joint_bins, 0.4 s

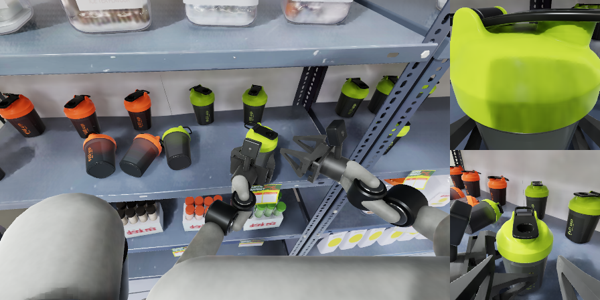R joints 24 72 0 -141 46 -7 -13, 461 -110 139, 68 73 -8, 74 -68 0, 58. L joints 20 15 -31 -117 -5 5 2, 516 -46 57, 89 -46 -5, -46 -89 1, 76. Torso joints 688. Base. Camera 63 62 532, 70 -1 -72, 0 -100 1

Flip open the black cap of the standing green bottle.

128 128 128 128 128 128 128 168 128 127 128 128 127 128 127 178 128 128 128 128
